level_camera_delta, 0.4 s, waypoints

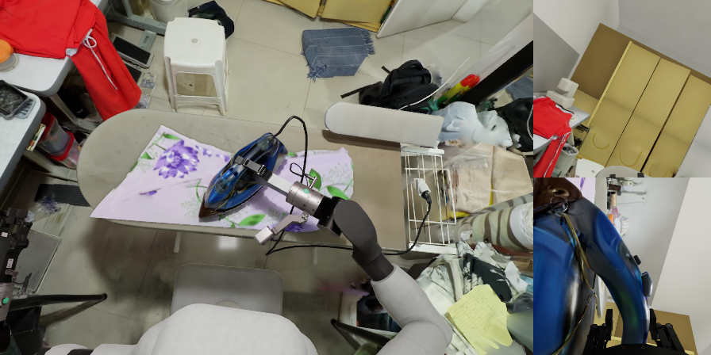R 29 728 276, -85 15 51, -18 -98 -1, 41. L -452 724 137, 11 -15 98, 86 -49 -17, 26. Camera 863, 11 94 32, 99 -12 0

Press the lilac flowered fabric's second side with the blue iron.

R499514499500500502459 L500500500500500500501
